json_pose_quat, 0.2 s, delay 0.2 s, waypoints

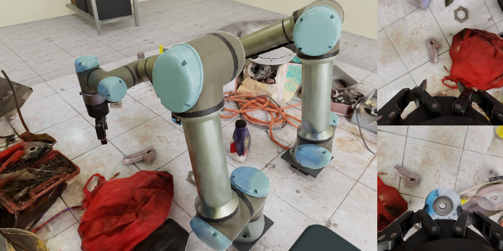R 463 70 161, 0 0 -100, 20 -98 0, 75. L 553 406 197, 0 0 -100, -87 50 0, 87. Camera -252 719 884, 57 -54 -62, -68 -73 1
{"right": {"position": [0.463, 0.070, 0.161], "rotation": [0.002, -0.995, -0.099, 0.001], "gripper": 0.075}, "left": {"position": [0.553, 0.406, 0.197], "rotation": [0.001, 0.499, -0.866, 0.000], "gripper": 0.087}}

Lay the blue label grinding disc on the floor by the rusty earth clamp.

{"right": {"position": [0.467, 0.121, 0.118], "rotation": [0.002, -0.970, -0.243, 0.002], "gripper": 0.035}, "left": {"position": [0.553, 0.405, 0.198], "rotation": [0.000, 0.500, -0.866, -0.001], "gripper": 0.088}}
